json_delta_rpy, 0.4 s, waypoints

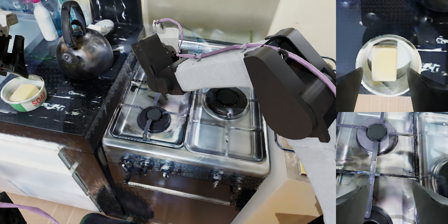R 481 23 60, 90 -11 -42, -10 -99 6, 63. L 427 469 103, 56 -7 -82, -13 -99 -1, 65. Camera -80 8 548, 64 3 -77, 3 -100 -1

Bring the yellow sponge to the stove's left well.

{"right": {"position": {"x": 17.8, "y": 40.4, "z": -47.4}, "rotation": {"roll": 2.6, "pitch": -3.6, "yaw": -2.9}, "grip": 0.74}, "left": {"position": {"x": -3.4, "y": 0.4, "z": -13.7}, "rotation": {"roll": -0.5, "pitch": 0.5, "yaw": -1.1}, "grip": 0.75}}
